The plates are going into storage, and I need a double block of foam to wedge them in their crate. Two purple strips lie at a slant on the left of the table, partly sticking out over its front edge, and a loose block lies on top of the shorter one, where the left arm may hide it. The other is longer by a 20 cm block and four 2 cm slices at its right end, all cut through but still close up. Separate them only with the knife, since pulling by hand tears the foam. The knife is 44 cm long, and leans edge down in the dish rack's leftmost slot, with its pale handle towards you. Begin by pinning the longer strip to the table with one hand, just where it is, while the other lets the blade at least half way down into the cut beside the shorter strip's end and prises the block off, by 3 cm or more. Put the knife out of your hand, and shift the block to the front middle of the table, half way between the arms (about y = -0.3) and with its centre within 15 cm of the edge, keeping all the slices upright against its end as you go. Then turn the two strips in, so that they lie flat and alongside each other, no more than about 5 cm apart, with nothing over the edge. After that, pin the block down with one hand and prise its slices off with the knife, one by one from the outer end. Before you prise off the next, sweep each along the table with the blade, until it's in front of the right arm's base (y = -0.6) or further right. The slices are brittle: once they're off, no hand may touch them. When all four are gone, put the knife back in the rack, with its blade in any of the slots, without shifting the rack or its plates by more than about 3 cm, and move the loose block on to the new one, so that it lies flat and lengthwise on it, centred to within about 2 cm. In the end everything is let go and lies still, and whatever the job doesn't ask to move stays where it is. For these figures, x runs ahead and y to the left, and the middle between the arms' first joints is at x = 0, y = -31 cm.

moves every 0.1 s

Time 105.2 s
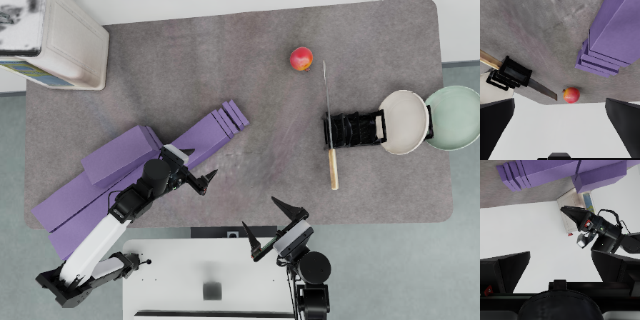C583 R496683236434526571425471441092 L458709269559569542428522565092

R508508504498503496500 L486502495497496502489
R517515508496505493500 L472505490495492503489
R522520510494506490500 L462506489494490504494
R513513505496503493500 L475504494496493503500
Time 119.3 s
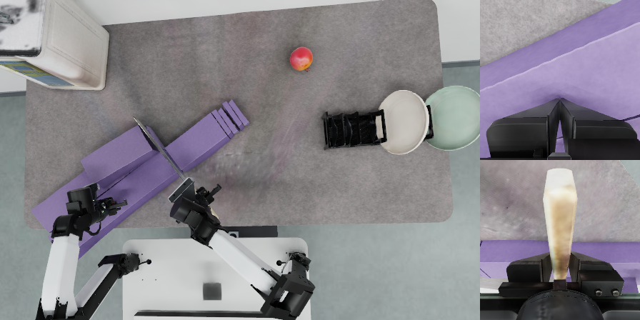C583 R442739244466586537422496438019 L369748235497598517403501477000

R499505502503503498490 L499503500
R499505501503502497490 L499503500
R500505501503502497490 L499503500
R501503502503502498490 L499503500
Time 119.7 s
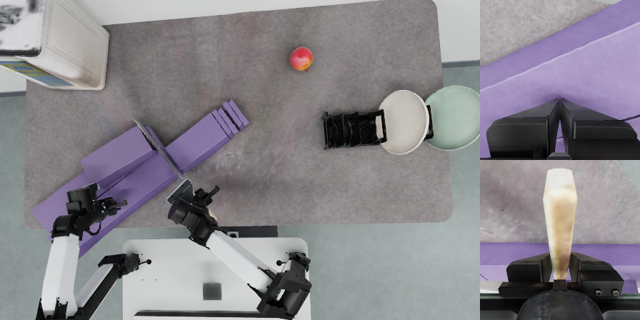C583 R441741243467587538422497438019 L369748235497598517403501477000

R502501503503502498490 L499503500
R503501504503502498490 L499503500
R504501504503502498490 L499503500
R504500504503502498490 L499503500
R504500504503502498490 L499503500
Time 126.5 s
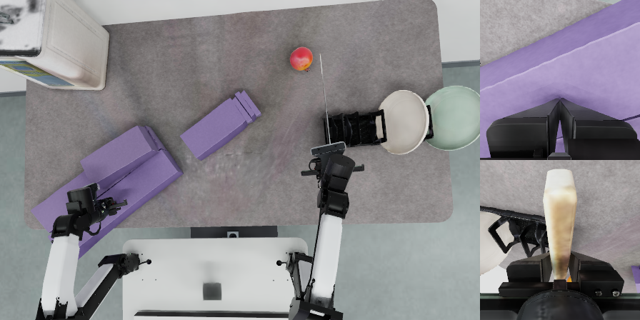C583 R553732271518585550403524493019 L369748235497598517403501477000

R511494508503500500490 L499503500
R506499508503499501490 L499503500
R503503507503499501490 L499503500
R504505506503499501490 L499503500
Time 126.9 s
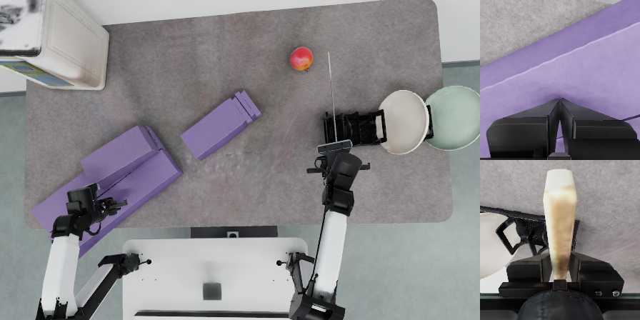C583 R557733273520584551403526495019 L369748235497598517403501477000

R502505505503499501490 L499503500
R501504505503499501490 L499503500
R501503506503499502490 L499503500
R502504505502499502490 L499503500
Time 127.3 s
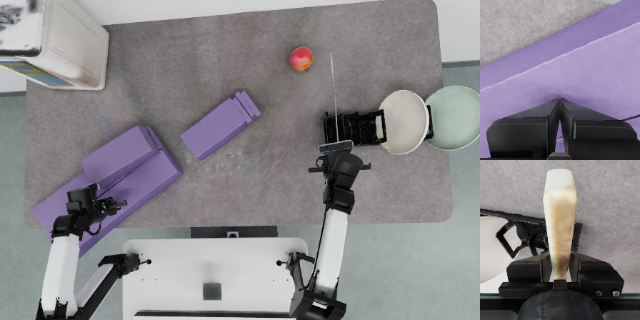C583 R558736273521584551404526497019 L369748235497598517403501477000

R501504505502499501490 L499503500
R499502504502498501490 L499503500
R498499504503498501490 L499503500
R498497504503498502490 L499503500
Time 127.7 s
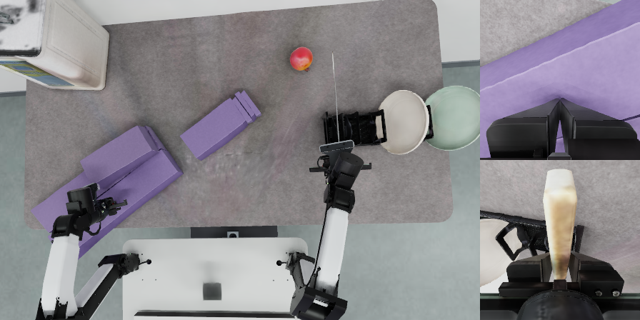C583 R559737273521584551404527497019 L369748235497598517403501477000

R497497504502498502490 L499503500
R497497504502498502490 L499503500
R496497504502498502490 L499503500
R497497504502498501490 L499503500
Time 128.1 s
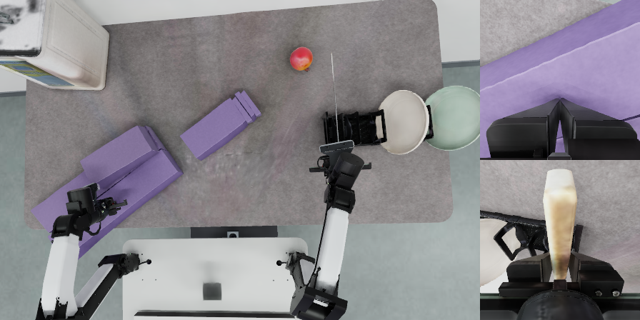C583 R559737273520584551403525496019 L369748235497598517403501477000

R498497503 L499503500
R499497502 L499503500
R499498501 L499503500
R500499501 L499503500
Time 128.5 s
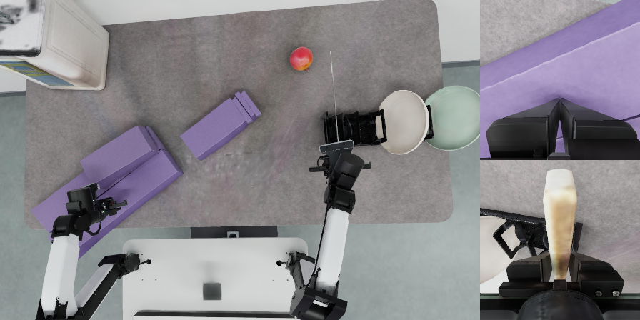C583 R559737274519583552403525496019 L369748235497598517403501477000

L499503500
L499503500
L499503500
L499503500
R501512500 L499503500
R501524500 L499503500
R500531499 L499503500
R499530498 L499503500
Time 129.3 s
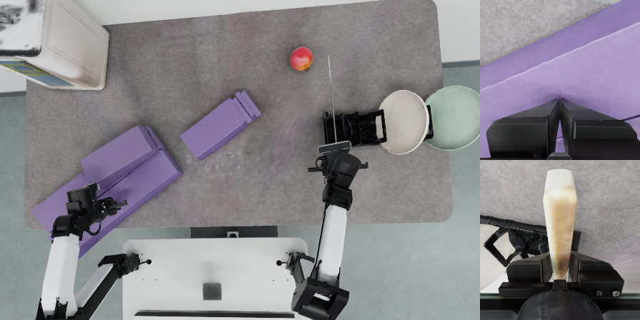C583 R558745274519583552403525495019 L369748235497598517403501477000

R499525499 L499503500
R499523500 L499503500
R499520500 L499503500
R499517499 L499503500
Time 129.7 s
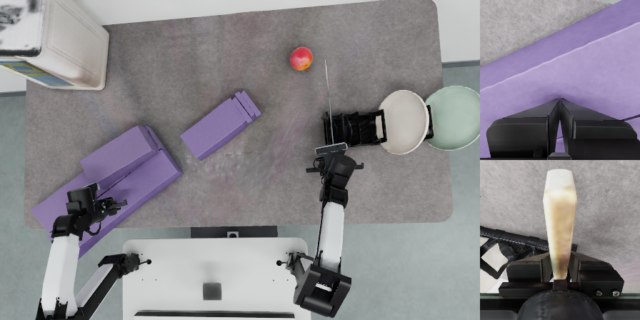C583 R558753274519583553403525495019 L369748235497598517403501477000

R500509499501500500532 L499503500
R500505498500500500532 L499503500
R500504497499501501525 L499503500
R499508493497501501506 L499503500
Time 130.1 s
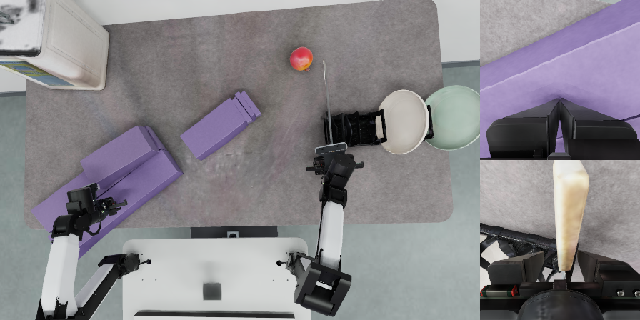C583 R558753276519581556404526496050 L369748235497598517403501477000

R499507493497501501500 L499503500
R499508493497501501500 L499503500
R499507493497501501500 L499503500
R496488486 L499480500
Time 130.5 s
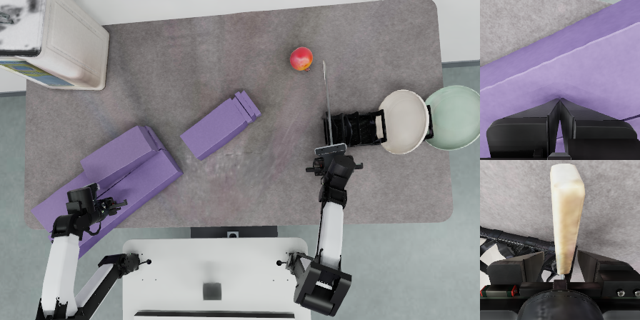C583 R558753274519582555403525495050 L369747235497599517403501477000

R493470479 L499457500
R483463490 L509449504500506500514
R475466504 L519455506500511500507
R472477515498500500505 L523475508500513499506
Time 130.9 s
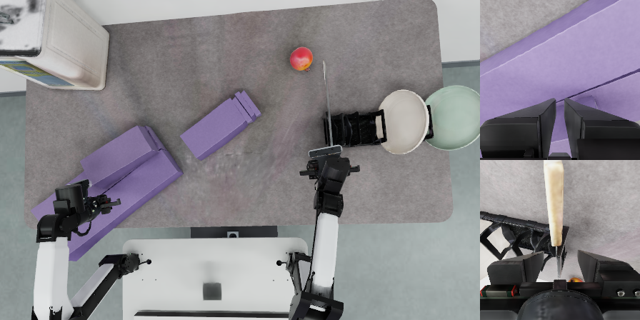C583 R550740273518581555403525494051 L373730239499598520401501486008

R475484520498501500505 L523490510500513499500
R476489523 L524498512500513499500
R485492515 L516498509501509499500
R485492515500501499500 L516498510502509499506
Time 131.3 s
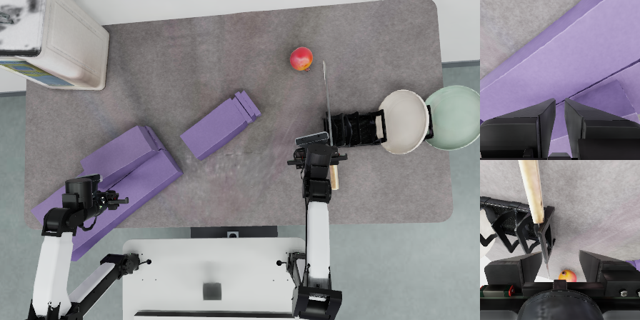C583 R542736281518583554403525494055 L381729243502598520400502500010

R481490520500499499500 L520498513502511499506
R475488526500497499500 L524498516503513499500
R484493516 L517498511502509499500
R485495515499494499500 L520498513502511499507
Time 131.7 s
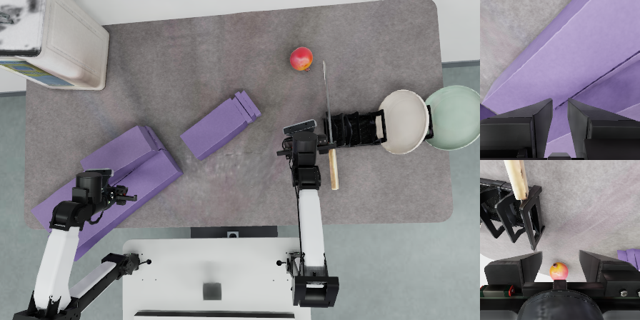C583 R534733288516583554404525489055 L388729248506597522401503513016

R480493521499488498500 L526499517503515499507
R480494520499487498500 L524499515503513498500
R481497517499485499505 L525498516503514498506
R483498516498483498505 L529498519503516498506
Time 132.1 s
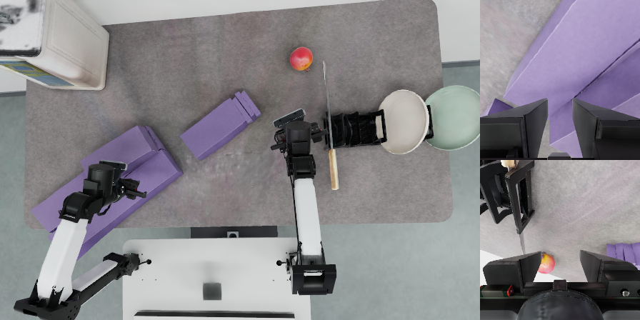C583 R527732296508584554407526474058 L398729255511597523405503530025

R485498513499486499500 L525499516503514498500
R486499511499485499500 L525499516503514499507
R485499513499483498500 L529498518503516499506
R488499510499486498500 L525499515502514498500
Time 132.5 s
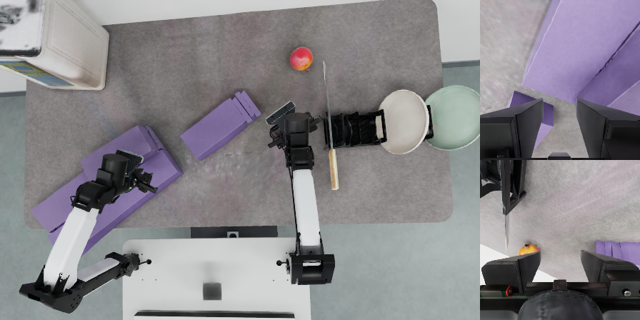C583 R522732300499584554414527457059 L407729262516596524412503547032

R488500509499486499500 L524499514502514498506
R488500509498485499500 L524499515502514499506
R489500509498485499500 L525499515503514499500
R493500504499491499500 L515499508502509499500
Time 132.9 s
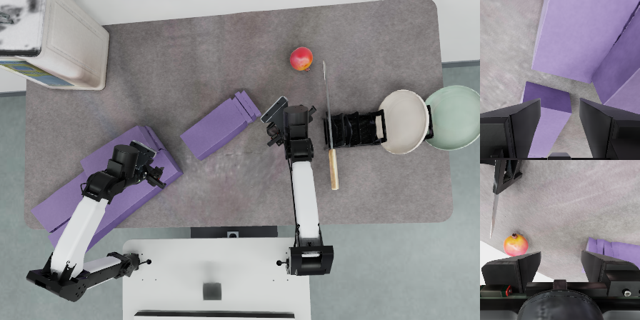C583 R518732303491585552422527443059 L415729267521595524420502560038

R495501503499492499500 L512499507501507499507
R495500504500492500500 L513499507501507499507
R494501504500492500500 L514500506500508499500
R495500503499494500500 L511500505500507498500
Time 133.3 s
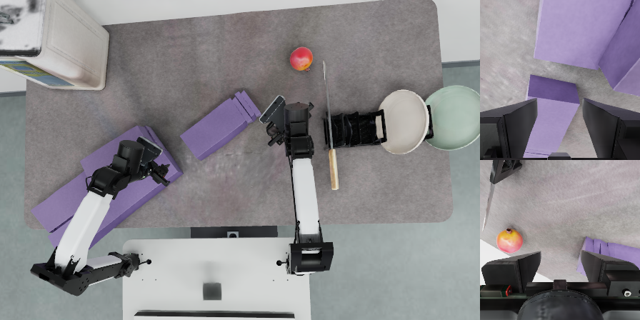C583 R516732305488586550427527437059 L420729270523594523425502566044

R495500503499495500500 L509500504500506499500
R496500502499495500500 L508500503500505499500
R496500502500495500500 L509500503500505499500
R496500502500495500500 L508500503500505499500
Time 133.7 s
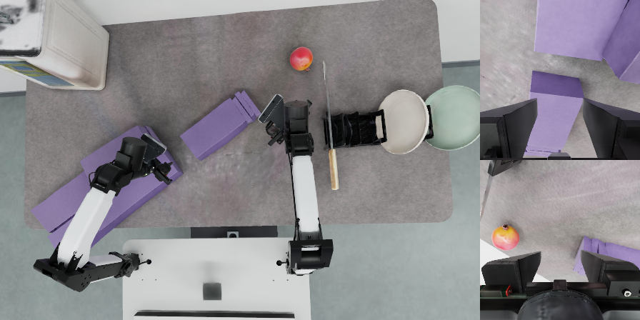C583 R515732305485586549431527433059 L422729272525594523428502570044

R496500503500495500500 L508500503500504499500
R497500502500497500500 L505500501500503499500
R498500501 L503500499
L502500499
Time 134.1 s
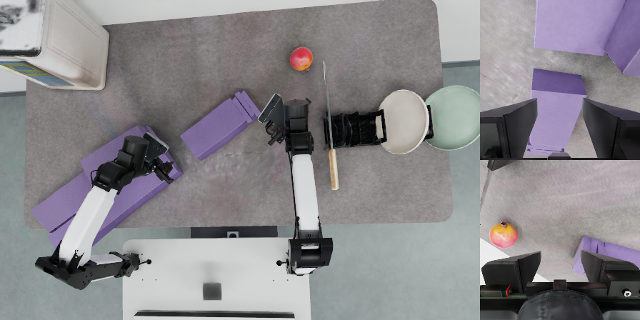C583 R515732306484586549432527431059 L423729273525594523430502571044

L502500500
L502500499
L502500499
hold
R495501503499492500500 L512507507501506499506
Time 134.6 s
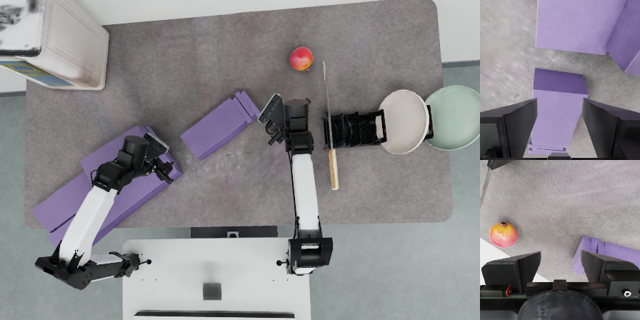C583 R514732306484586549434527430059 L424729273526594522431502573046

R491502507498486499500 L523515514502512499506
R492503505498487499500 L522515514502512499500
R493503504498486499500 L513521508502507499500
R492502506498484499500 L506529505502503500500
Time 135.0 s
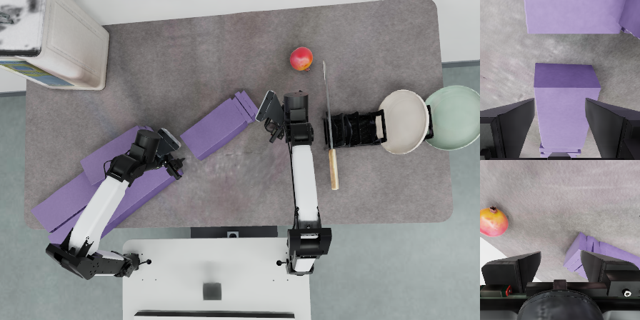C583 R511733309476587543447526419059 L430737277530593521440502580050

R493503504498486499500 L504530503501502500500
R492504504498484499500 L502516503
R490504506498481499500 L501503502
R489505506497479499500
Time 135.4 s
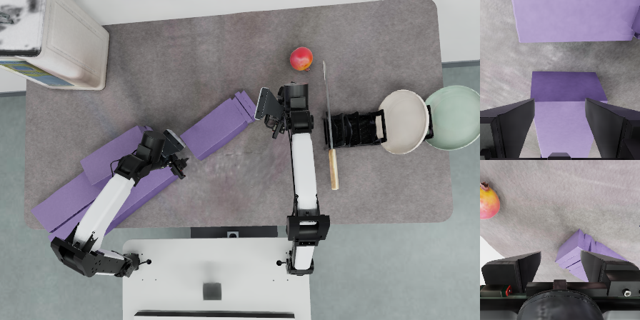C583 R508733313469588536466525409059 L431743278530593521441501581050

R489506505497478499500
R489506504497478499500
R489506503496478498500
R488506503498478498500
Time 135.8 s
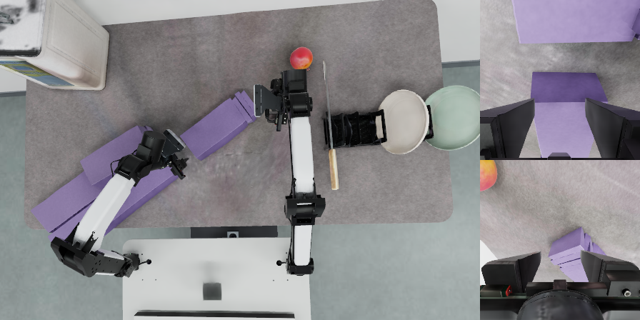C583 R504734317462589526492525403059 L431743278530593521441501581050

R488507501500478499500
R490506500502481500500
R491505499503485500500
R493503501505488500500
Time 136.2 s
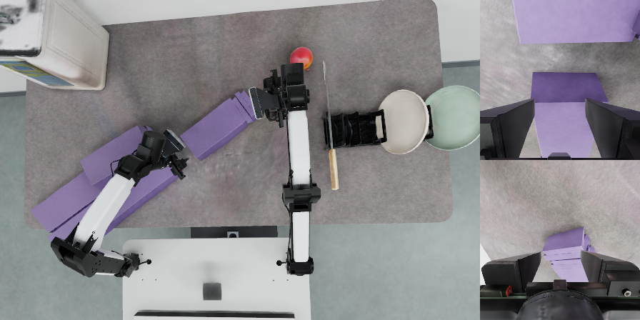C583 R501736318458588521513529405059 L431743277530593521441501581050

R493503503505489500500
R493503503506489500500
R493504502505489500500
R493503504506489499500
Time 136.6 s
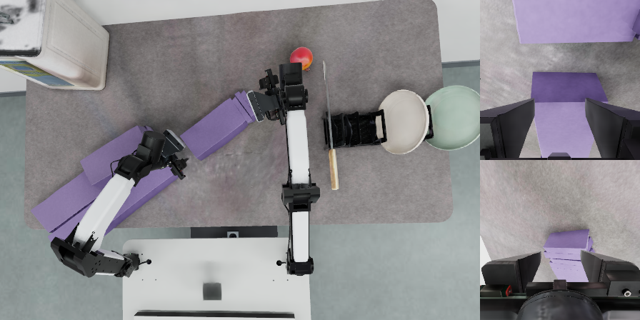C583 R499736320456587523526537411059 L431743277530593521441501581050

R493503503506488499500
R493505503506489499500
R493505504506489499500
R493504504507489499500
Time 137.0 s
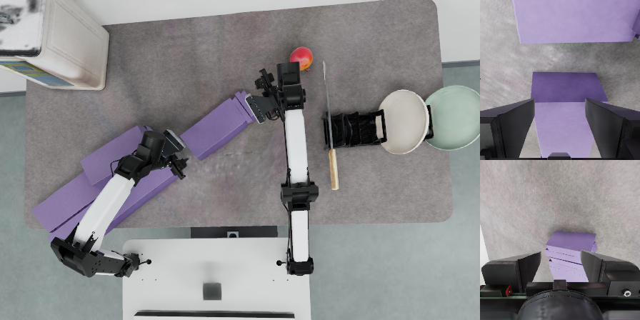C583 R497737322454585525539544419059 L431743277530593521441501581050

R493504503507489499500
R494508503505490498500
R494509502504492498500
R495511500502494499500
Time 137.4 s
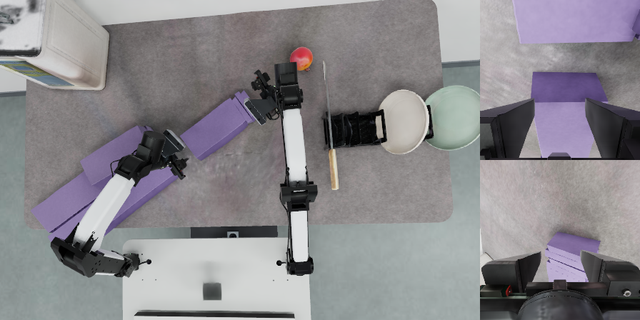C583 R495739324453584526549549428059 L431743277530593521441501581050

R496510501501495499500
R497507501501495499500
R497510499500495499500
R497512498500495499500
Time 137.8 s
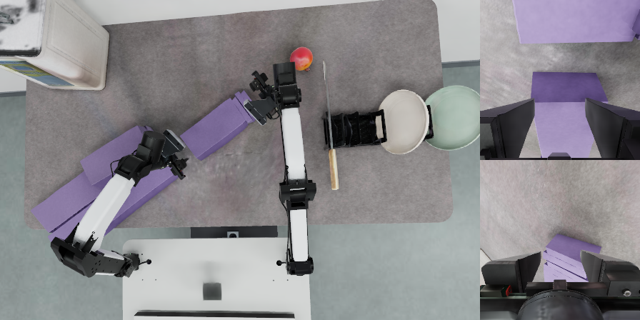C583 R494742325453584526554551432059 L431743277530593521441501581050

R497508499
R498505498
R498503498
R499503498
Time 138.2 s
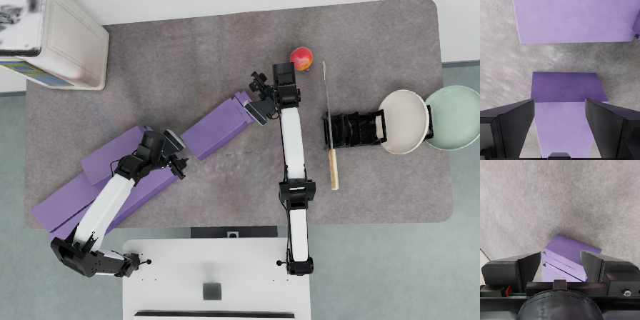C583 R494742325453584526555551434059 L431743277530593521441501581050

R499503497
R499504497
R499503498
R499501498
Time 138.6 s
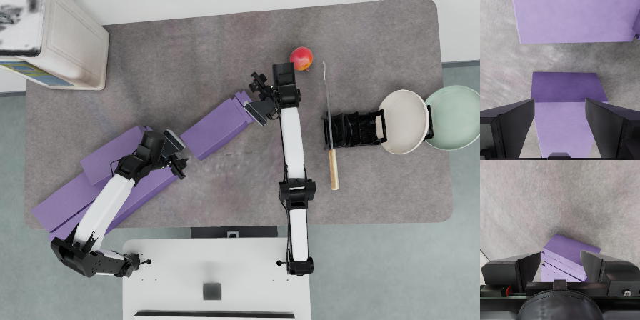C583 R494743324453585525555550434059 L431743277530593521441501581050

hold
hold
hold
hold
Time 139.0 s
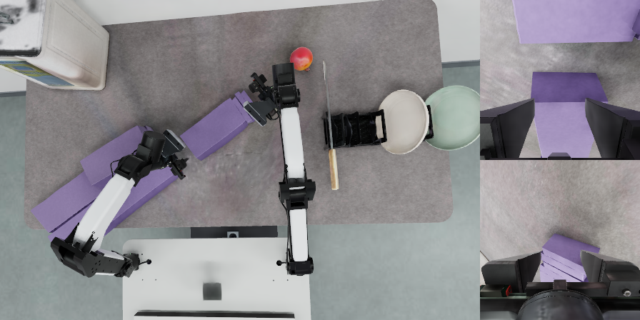C583 R494744324453585524555550433059 L431743277530593521441501581050

hold
hold
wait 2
R500502500 L500509500
R501504501 L500519500
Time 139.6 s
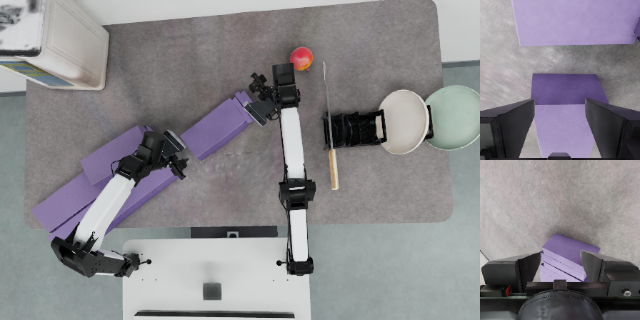C583 R494744324453585525555550433059 L431745277530593521441501581050

R501505501499500500500 L500524501
R501506501 L501526502
R501512499497501499500 L502524502
R501515500497501499500 L502522502
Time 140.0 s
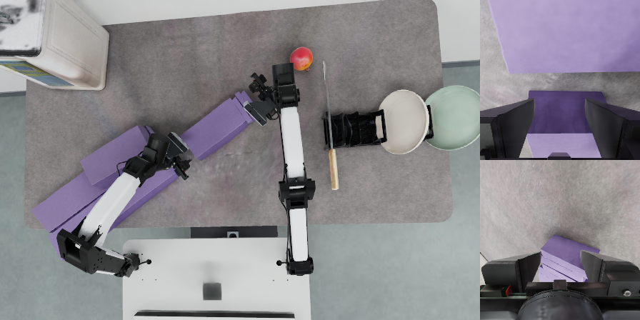C583 R494746324453585524555550433059 L431754277530593521441501581050

R501526500495500499500 L505516505
R501536499494500498500 L508512506
R497532495493500498500 L509507506
R494523494494500498500 L509503505
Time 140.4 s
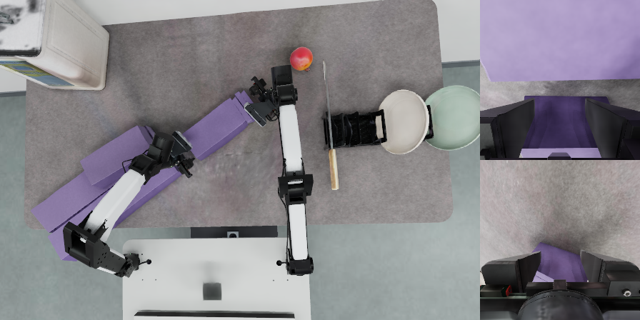C583 R493756323453587517556544430059 L433758279530593521442501581050

R492513493495501498500 L508502505
R492506493496501498500 L507502504
R494503494496501498500 L506502503
R494501494496501499500 L505502503
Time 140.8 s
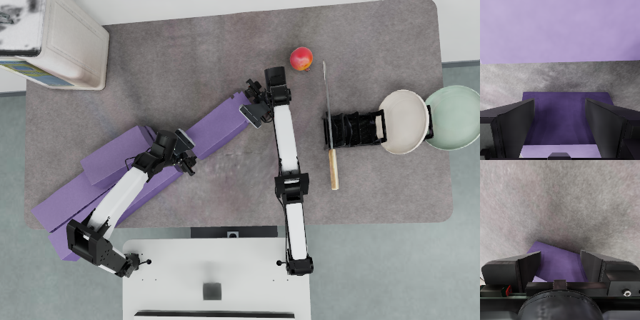C583 R490758322454588514556541428059 L435758280530593521442501581050

R499502492496501499500 L506502500
R501503490495500499500 L507501497
R505502486493501498500 L509501493500501500500
R508501481489502498500 L511501490
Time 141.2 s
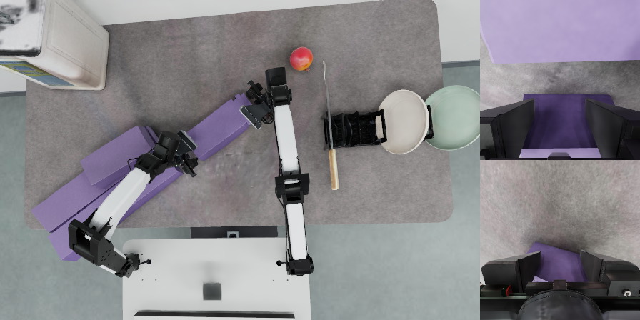C583 R491758319456589510556536425059 L437759278529594519442501582050

R512502476487503497500 L513499488500503499500
R515503472485504497500 L514498488501504499500
R515502471485504497500 L515498487501504499500
R515501471485504497500 L515498487501504499500
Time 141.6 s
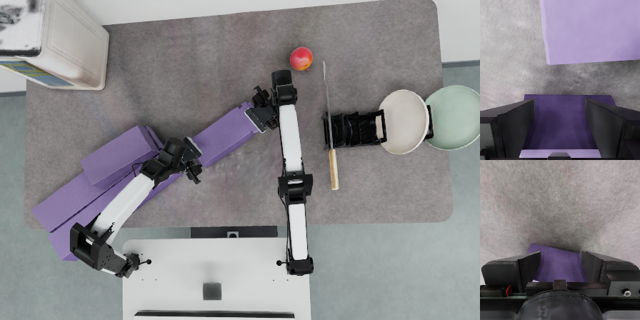C583 R497758310460591498553522418059 L441759273530594517446502584050

R515500471490505499500 L515498487501504498500
R515500471494505500500 L515498488502504498500
R507498486 L512497495502503498500
R505499489500502500500 L511497495502502498500
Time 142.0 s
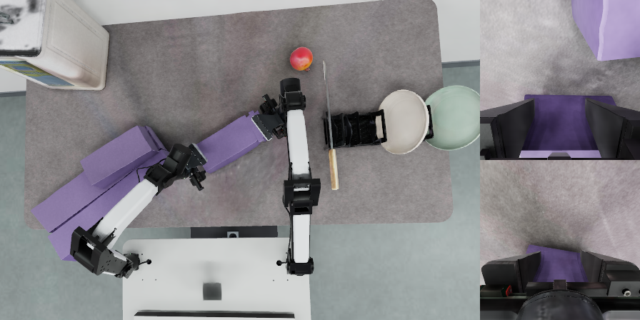C583 R503758302460592494549516415059 L444759268531594516450502587050

R506501485499502500500 L510497494501502499500
R508499484499503500500 L512497494501502499500
R504499491 L509497497
R501500492 L507497498502501498500
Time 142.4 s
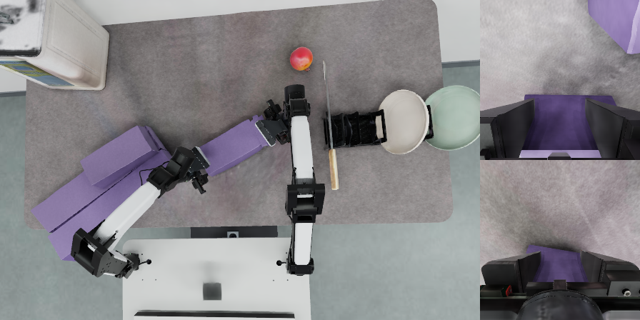C583 R506758298461592496547516413059 L446759266531594515452502588050

R501500491499501501500 L507497498
R502499490 L508498498502501498500
R502499491 L509498498501501499500
R502500491499501501500 L508497498501501499500
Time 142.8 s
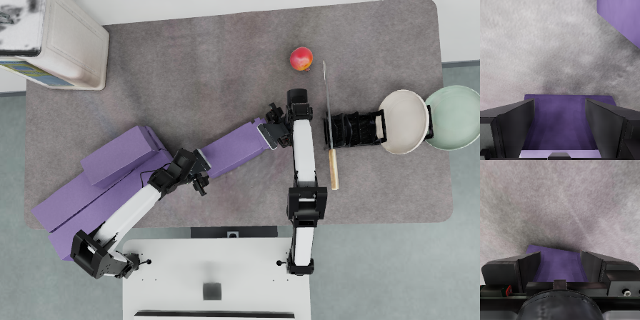C583 R507758295461592496546516413059 L447759264531594515454502589050

R502500491 L508497498
R501499492499501501500 L507498499501501498500
R499499495 L506498500
R498499497 L505497501
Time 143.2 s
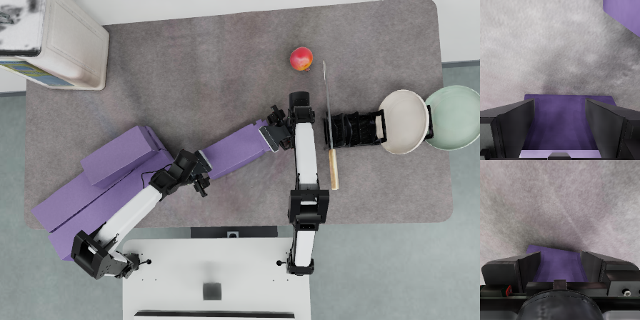C583 R508758294461592497545517412059 L448759263531594514454502589050

R498499497 L505497501
R498500497 L505497501
R497500497 L505498501
R497499497 L504498501
